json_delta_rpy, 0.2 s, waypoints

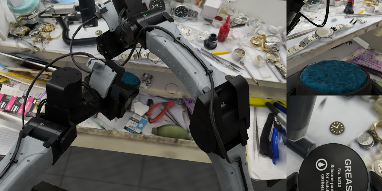R 446 170 196, 43 52 -74, 77 -63 0, 80. L 292 102 213, 78 -55 -31, -58 -82 1, 68. Camera -121 0 779, 56 7 -82, 14 -99 1

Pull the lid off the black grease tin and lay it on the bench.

{"right": {"position": {"x": -0.5, "y": -0.9, "z": 1.4}, "rotation": {"roll": -0.1, "pitch": 0.1, "yaw": 0.3}}, "left": {"position": {"x": -0.2, "y": -0.2, "z": 0.0}, "rotation": {"roll": 0.0, "pitch": 0.0, "yaw": -0.1}, "grip": 0.58}}
